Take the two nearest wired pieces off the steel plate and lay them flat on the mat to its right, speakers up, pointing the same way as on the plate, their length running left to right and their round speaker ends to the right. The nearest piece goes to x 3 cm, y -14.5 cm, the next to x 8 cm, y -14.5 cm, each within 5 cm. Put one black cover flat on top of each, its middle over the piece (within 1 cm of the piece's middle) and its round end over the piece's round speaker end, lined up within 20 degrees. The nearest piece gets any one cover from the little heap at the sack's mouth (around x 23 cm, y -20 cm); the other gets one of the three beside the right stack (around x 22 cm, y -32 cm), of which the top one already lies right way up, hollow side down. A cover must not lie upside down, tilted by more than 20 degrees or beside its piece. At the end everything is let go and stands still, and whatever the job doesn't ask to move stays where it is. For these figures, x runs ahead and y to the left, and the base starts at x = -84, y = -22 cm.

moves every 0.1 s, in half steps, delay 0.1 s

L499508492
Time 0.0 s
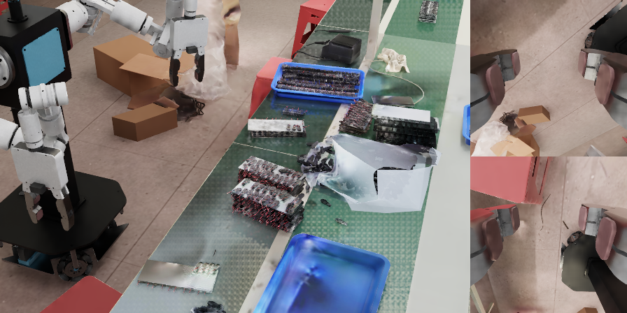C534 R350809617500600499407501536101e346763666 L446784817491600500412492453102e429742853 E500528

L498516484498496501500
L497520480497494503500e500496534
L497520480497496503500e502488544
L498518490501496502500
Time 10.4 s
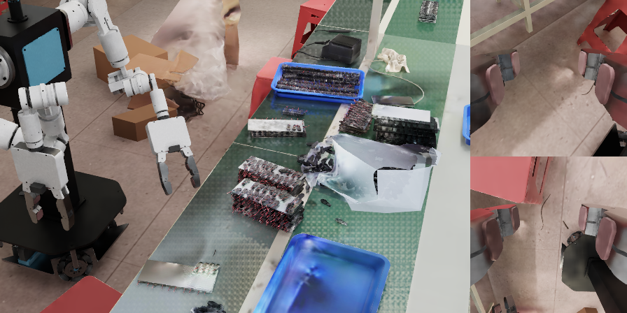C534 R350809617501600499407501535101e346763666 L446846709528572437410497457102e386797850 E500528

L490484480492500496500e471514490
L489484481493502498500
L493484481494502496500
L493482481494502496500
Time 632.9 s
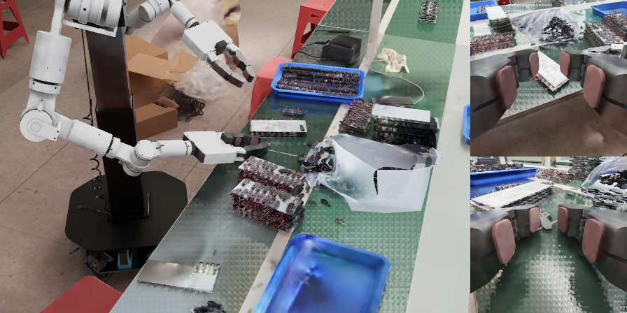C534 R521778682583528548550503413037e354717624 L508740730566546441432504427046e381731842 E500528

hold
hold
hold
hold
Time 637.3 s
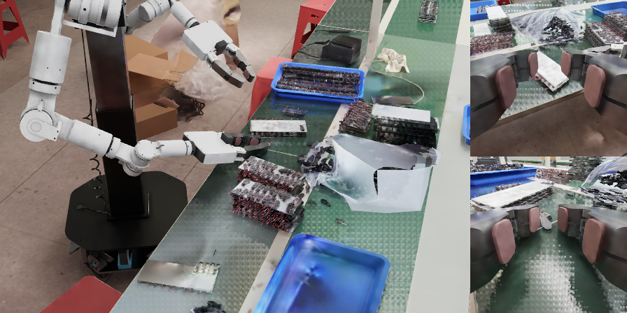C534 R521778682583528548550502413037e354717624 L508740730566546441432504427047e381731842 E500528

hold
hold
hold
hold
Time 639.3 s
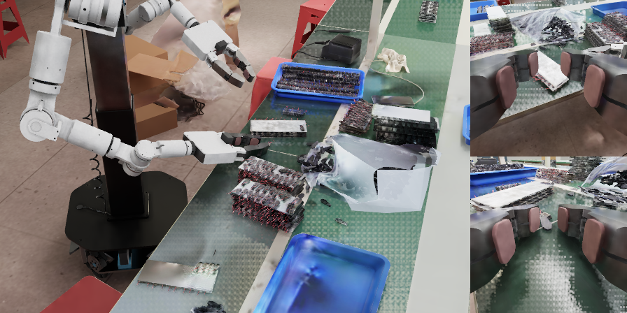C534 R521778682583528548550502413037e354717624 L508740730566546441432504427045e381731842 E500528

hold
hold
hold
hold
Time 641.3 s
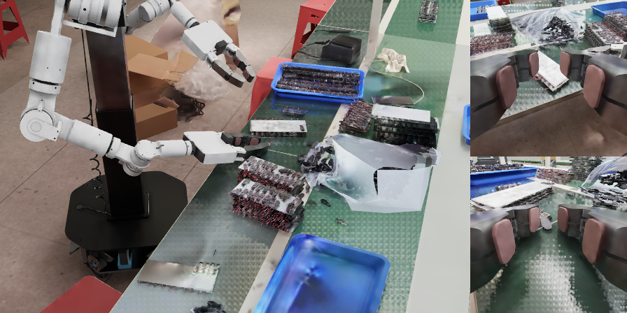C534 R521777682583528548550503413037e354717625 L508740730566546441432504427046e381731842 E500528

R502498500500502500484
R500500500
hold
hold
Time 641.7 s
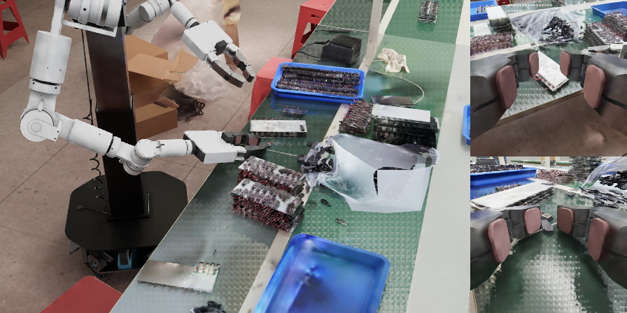C534 R521777683583527548549502413021e354717625 L508740730566546441432504427046e381731842 E500528

hold
hold
hold
hold
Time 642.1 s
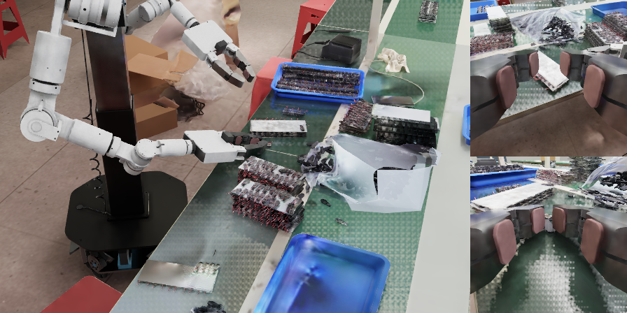C534 R521777683583527548549502413021e354717625 L508740730566546441432504427046e381731842 E500528

hold
hold
hold
hold
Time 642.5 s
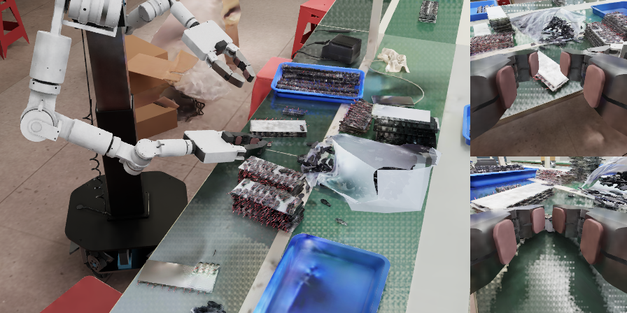C534 R522777683583527548549502413021e354717625 L508740730566546441432504427046e381731842 E500528

hold
hold
hold
hold
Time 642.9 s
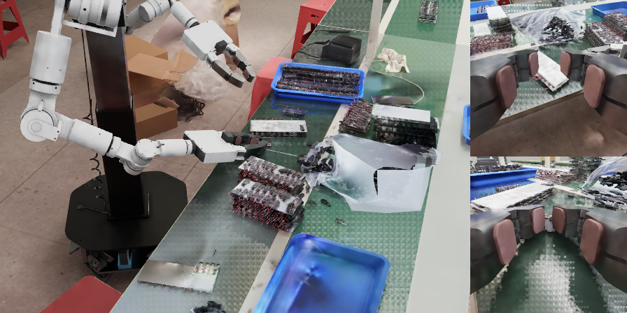C534 R522777683583527548549502413021e354717625 L508740730566546441432504427047e381731842 E500528

hold
hold
hold
hold
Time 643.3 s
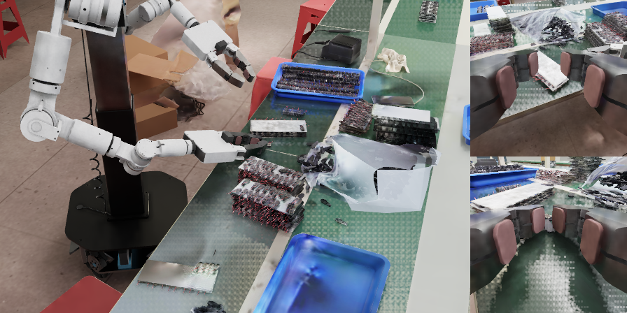C534 R522777683583527548549502413021e354717625 L508740730566546441432504427047e381731842 E500528

hold
hold
hold
hold
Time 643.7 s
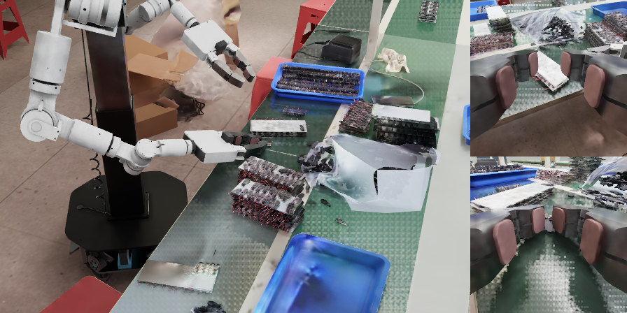C534 R522777683583527548549502413021e354717625 L508740730566546441432504427047e381731842 E500528

hold
hold
hold
hold
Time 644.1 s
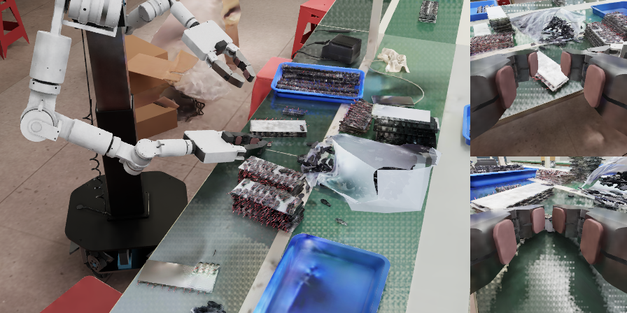C534 R522777683583527548549502413021e354717625 L508740730566546441432504427048e381731842 E500528

hold
hold
hold
hold
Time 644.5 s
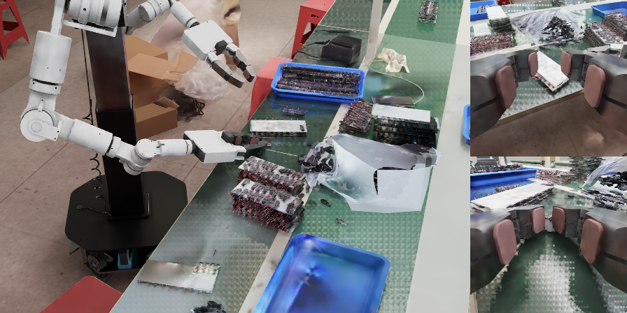C534 R522777683583527548549502413021e354717625 L508740730566546441432504426048e381731842 E500528

hold
hold
hold
hold
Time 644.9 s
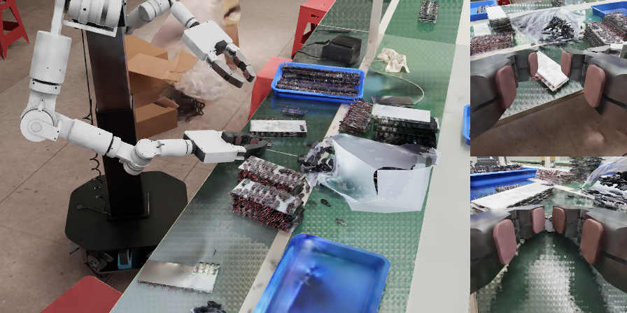C534 R522777683583527548549502413021e354717625 L508740730566546441432504426048e381731842 E500528

hold
hold
hold
hold
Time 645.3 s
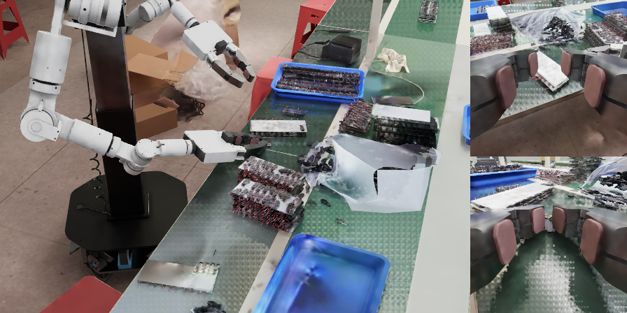C534 R522777683583527548549502413021e354717625 L508740730566546441432504427048e381731842 E500528

hold
hold
hold
hold
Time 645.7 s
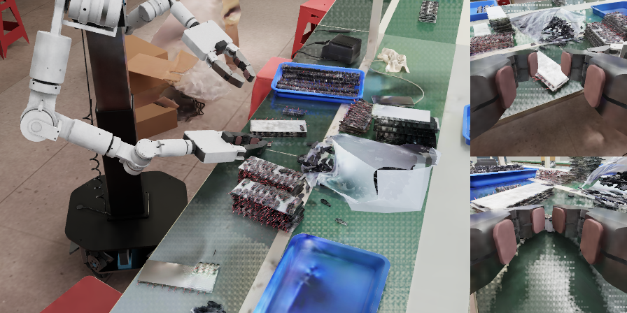C534 R522777683583527548549502413021e354717625 L508740730566546441432504427047e381731842 E500528

hold
hold
hold
hold
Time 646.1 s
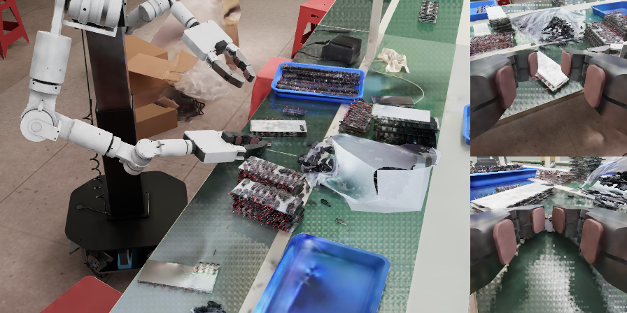C534 R522777683583527548549502413021e354717625 L508740730566546441432504427047e381731842 E500528

hold
hold
hold
hold
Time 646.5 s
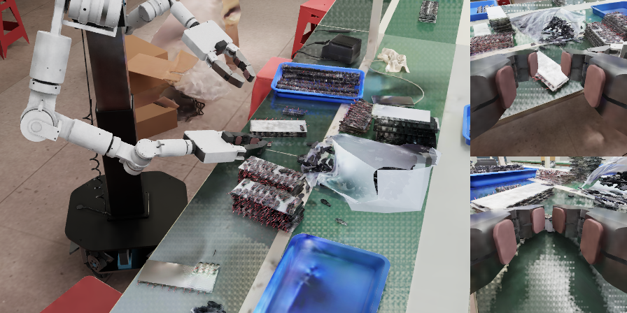C534 R522777683583527548549502413021e354717625 L508740730566546441432504427047e381731842 E500528

hold
hold
hold
hold
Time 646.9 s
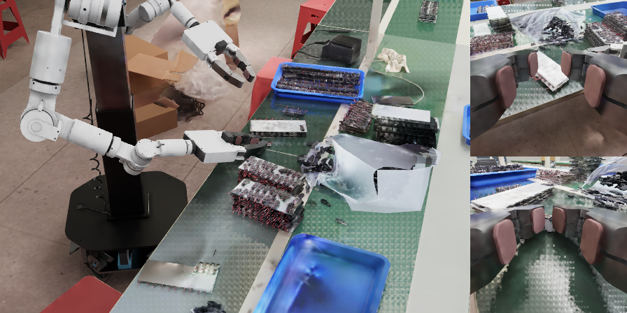C534 R522777683583527548549502413021e354717625 L508740730566546441432504427047e381731842 E500528

hold
hold
hold
hold
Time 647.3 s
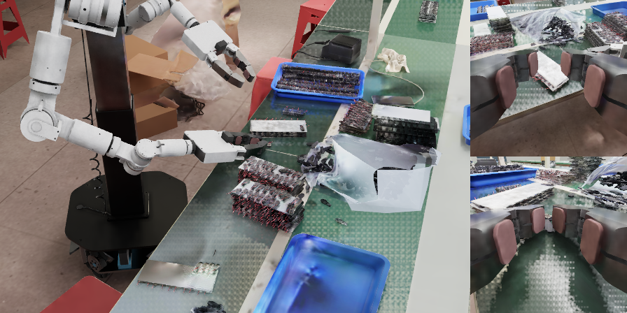C534 R522777683583527548549502413021e354717625 L508740730566546441432504427046e381731842 E500528

hold
hold
hold
hold
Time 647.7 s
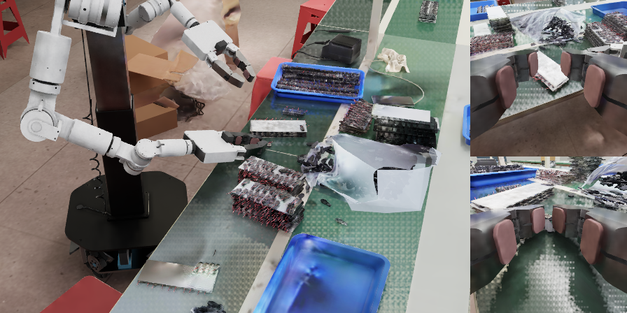C534 R522777683583527548549502413021e354717625 L508740730566546441432504427047e381731842 E500528

hold
hold
hold
hold
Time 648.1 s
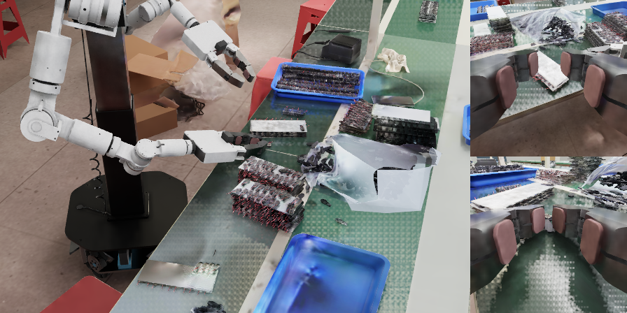C534 R522777683583527548549502413021e354717625 L508740730566546441432504427046e381731842 E500528

hold
hold
hold
hold
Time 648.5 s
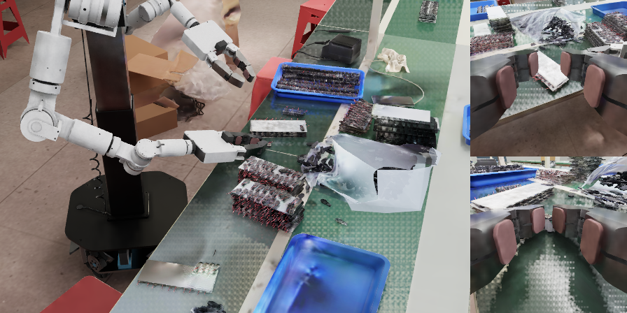C534 R522777683583527548549502413021e354717625 L508740730566546441432504427045e381731842 E500528

hold
hold
hold
hold
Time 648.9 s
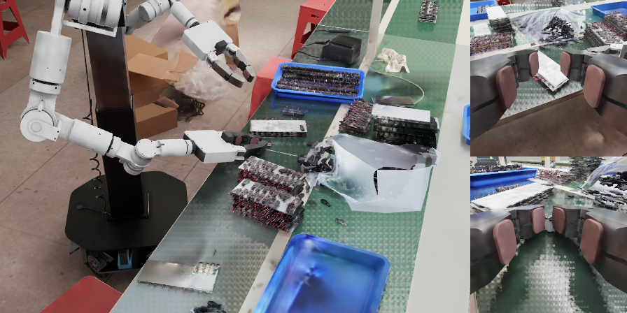C534 R522777683583527548549502413021e354717625 L508740730566546441432504427045e381731842 E500528

hold
hold
hold
hold
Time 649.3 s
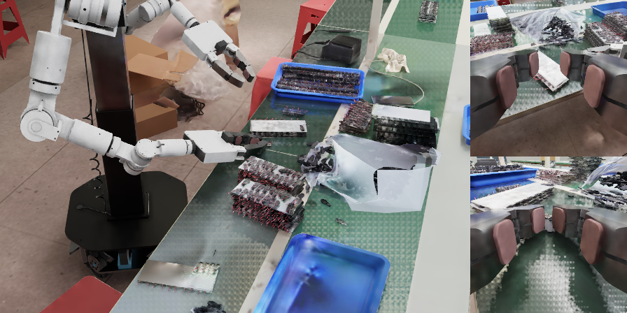C534 R522777683583527548549502413021e354717625 L508740730566546441432504427045e381731842 E500528

hold
hold
hold
hold
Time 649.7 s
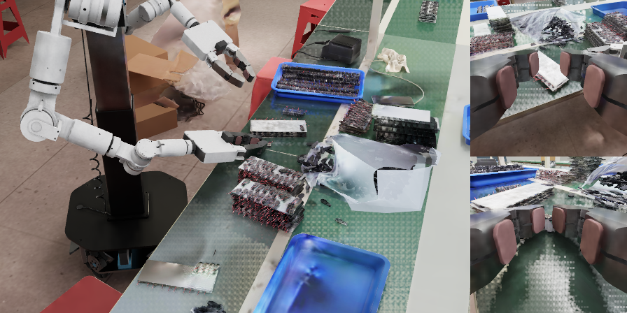C534 R522777683583527548549502413021e354717625 L508740730566546441432504427045e381731842 E500528

hold
hold
hold
hold
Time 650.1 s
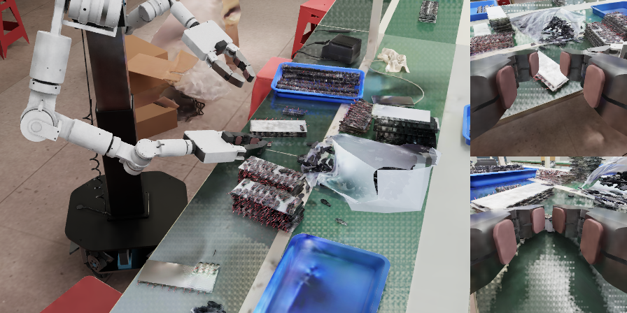C534 R522777683583527548549502413021e354717625 L508740730566546441432504427046e381731842 E500528

hold
hold
hold
hold
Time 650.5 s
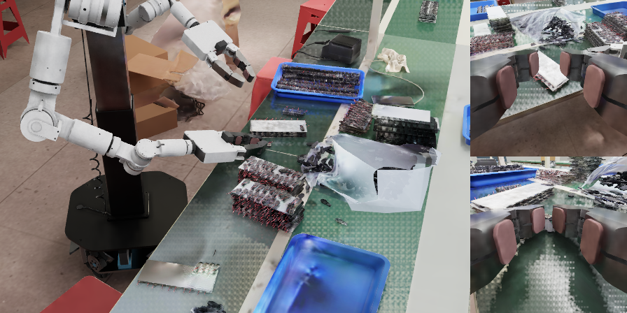C534 R522777683583527548549502413021e354717625 L508740730566546441432504427046e381731842 E500528

hold
hold
hold
hold
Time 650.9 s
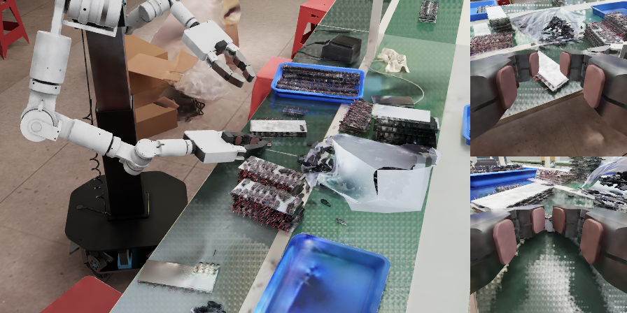C534 R522777683583527548549502413021e354717625 L508740730566546441432504427046e381731842 E500528

hold
hold
hold
hold
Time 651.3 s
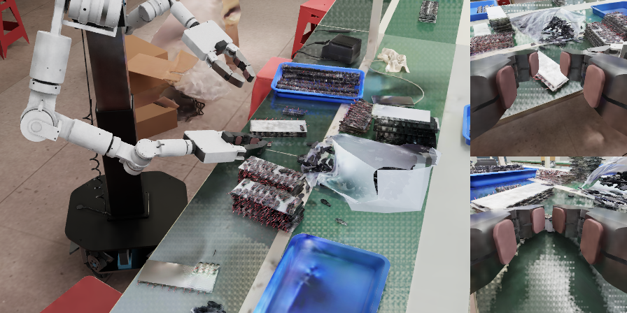C534 R522777683583527548549502413021e354717625 L508740730566546441432504427046e381731842 E500528

hold
hold
hold
hold
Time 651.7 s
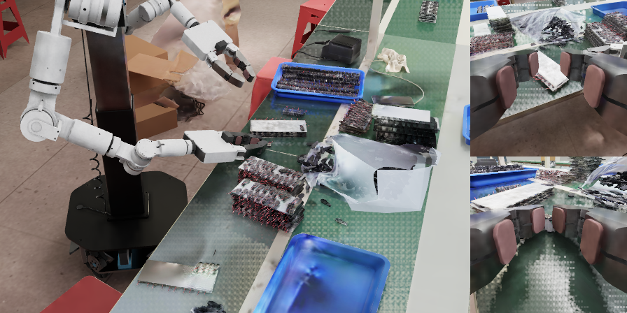C534 R522777683583527548549502413021e354717625 L508740730566546441432504427047e381731842 E500528

hold
hold
hold
hold
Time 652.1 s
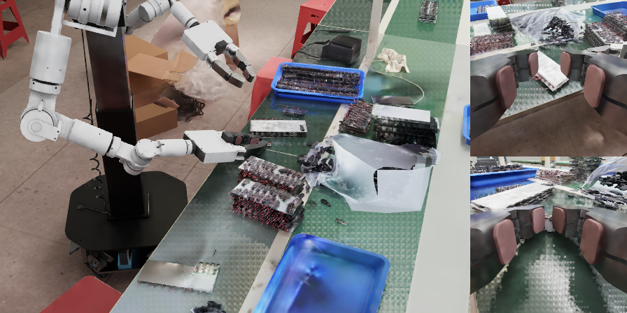C534 R522777683583527548549502413021e354717625 L508740730566546441432504427047e381731842 E500528

hold
hold
hold
hold
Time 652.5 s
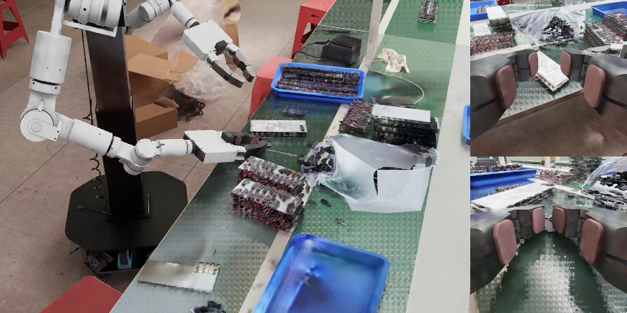C534 R522777683583527548549502413021e354717625 L508740730566546441432504427047e381731842 E500528

hold
hold
hold
hold
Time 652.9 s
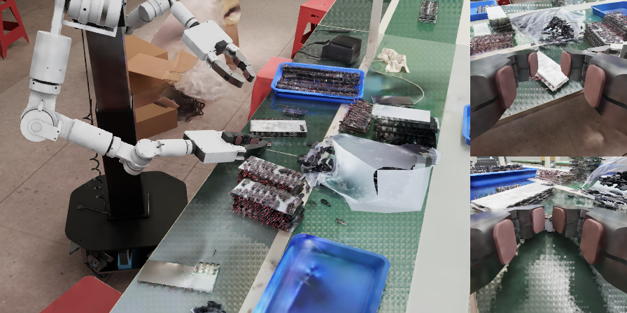C534 R522777683583527548549502413021e354717625 L508740730566546441432504427048e381731842 E500528

hold
hold
hold
hold
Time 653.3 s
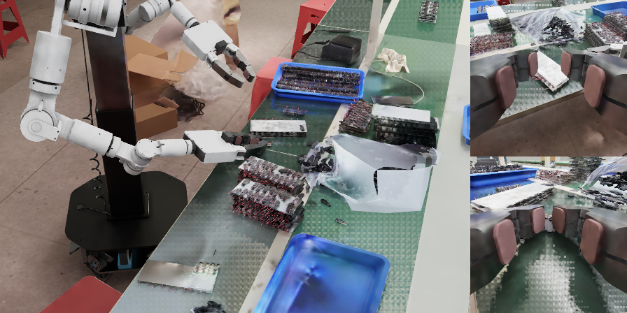C534 R522777683583527548549502413021e354717625 L508740730566546441432504427048e381731842 E500528

hold
hold
hold
hold
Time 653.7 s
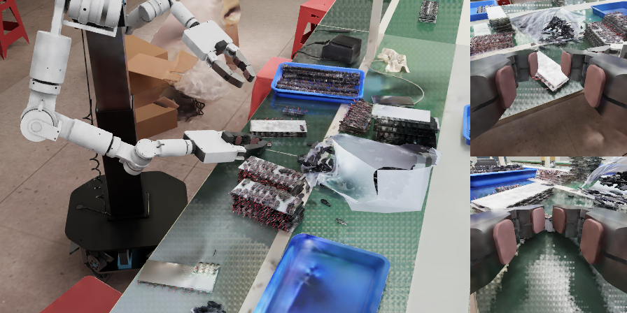C534 R522777683583527548549502413021e354717625 L508740730566546441432504427048e381731842 E500528

hold
hold
hold
hold
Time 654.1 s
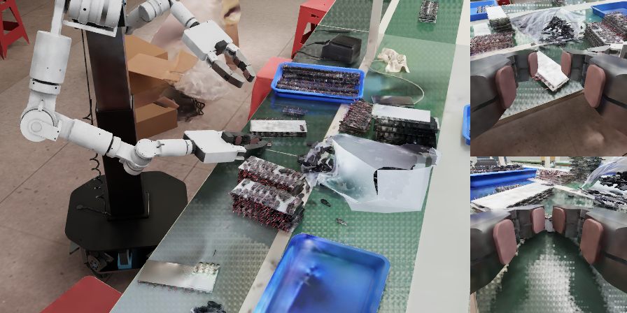C534 R522777683583527548549502413021e354717625 L508740730566546441432504427048e381731842 E500528

hold
hold
hold
hold
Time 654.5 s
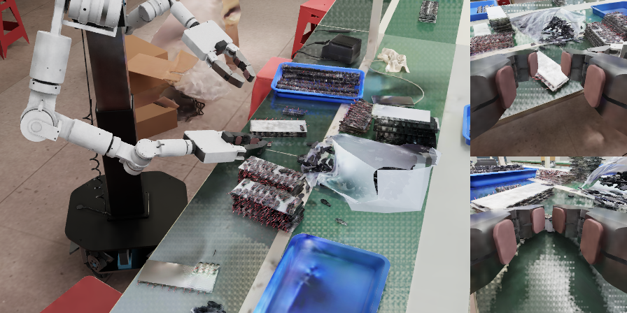C534 R522777683583527548549502413021e354717625 L508740730566546441432504427047e381731842 E500528

hold
hold
hold
hold
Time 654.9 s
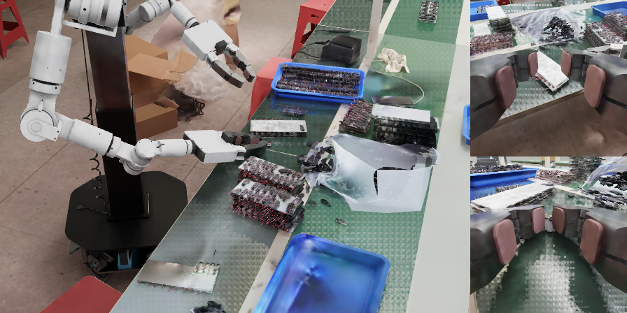C534 R522777683583527548549502413021e354717625 L508740730566546441432504427047e381731842 E500528

hold
hold
hold
hold
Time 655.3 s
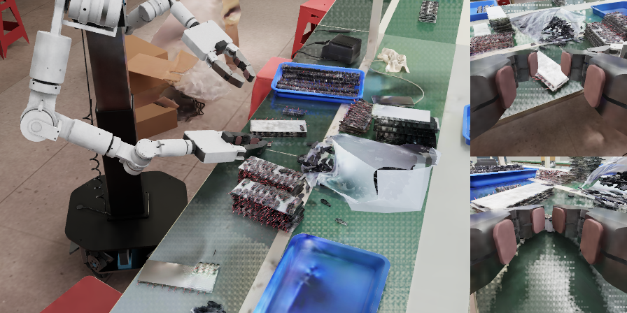C534 R522777683583527548549502413021e354717625 L508740730566546441432504427047e381731842 E500528

hold
hold
hold
hold
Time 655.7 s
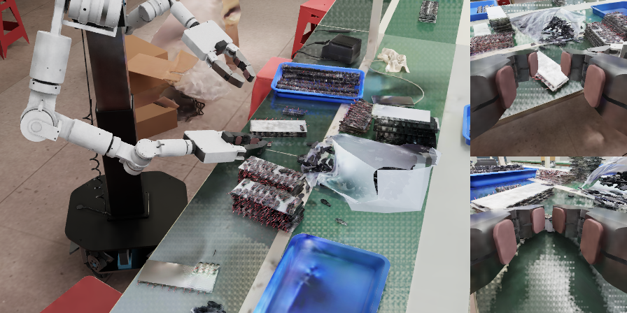C534 R522777683583527548549502413021e354717625 L508740730566546441432504427046e381731842 E500528

hold
hold
hold
hold
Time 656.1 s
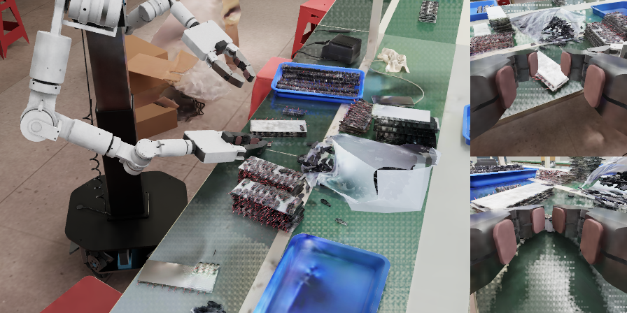C534 R522777683583527548549502413021e354717625 L508740730566546441432504427046e381731842 E500528

hold
hold
hold
hold
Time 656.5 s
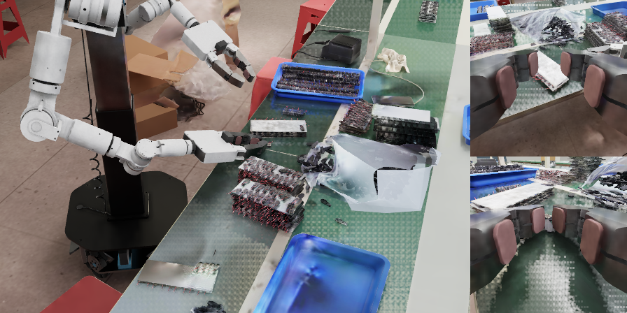C534 R522777683583527548549502413021e354717625 L508740730566546441432504427046e381731842 E500528

hold
hold
hold
hold
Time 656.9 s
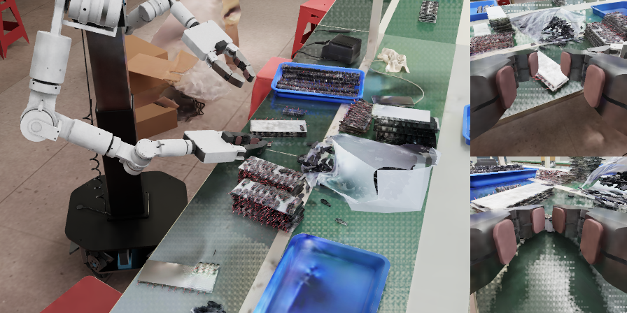C534 R522777683583527548549502413021e354717625 L508740730566546441432504427045e381731842 E500528

hold
hold
hold
hold
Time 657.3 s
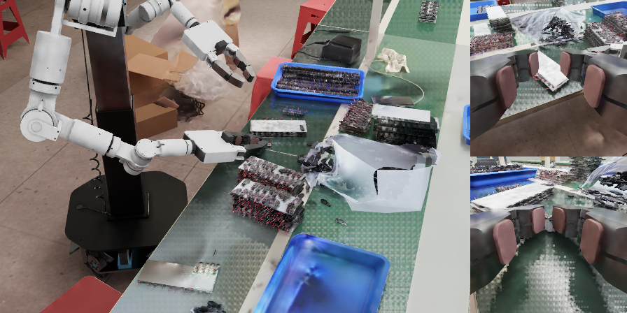C534 R522777683583527548549502413021e354717625 L508740730566546441432504427045e381731842 E500528

hold
hold
hold
hold
